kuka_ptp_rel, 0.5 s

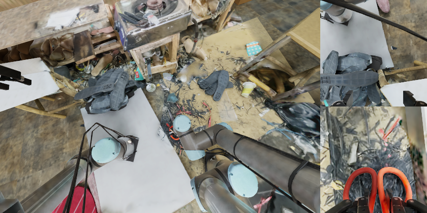R joints 123 -88 150 -152 -90 3, 178 -40 32, 0 0 -100, -49 87 0, 33. L joints 127 -114 93 -78 -93 17, 190 608 504, 16 6 -98, -34 94 0, 88. Camera 73 -4 802, 33 15 -93, 18 -98 -9

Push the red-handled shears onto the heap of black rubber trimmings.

R: PTP_REL {A1 0.00, A2 0.06, A3 0.13, A4 -0.19, A5 0.00, A6 -0.05}
R: GRIP(7.2)
